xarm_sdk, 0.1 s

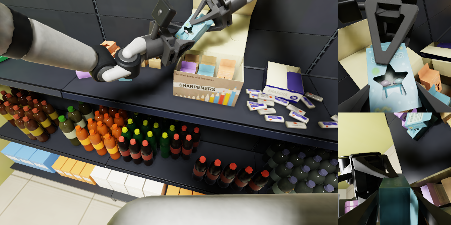R 567 -25 214, -10 84 -54, 58 -39 -71, 42. L 544 5 191, 53 -85 0, -79 -49 -36, 50. Base. Camera 67 58 386, 69 -1 -73, -1 -100 0
right.set_servo_cartesian([567.1, -24.5, 214.0, -127.1, -26.8, 25.4])
right.set_gripper_position(396)
left.set_servo_cartesian([543.9, 4.6, 191.4, -89.6, -68.6, -148.4])
left.set_gripper_position(472)
base.move(0.0, 0.0, 0.0)

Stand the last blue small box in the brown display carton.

right.set_servo_cartesian([567.7, -25.4, 214.2, -127.3, -26.8, 25.5])
right.set_gripper_position(345)
left.set_servo_cartesian([544.0, 4.8, 191.3, -89.6, -68.6, -148.3])
left.set_gripper_position(445)
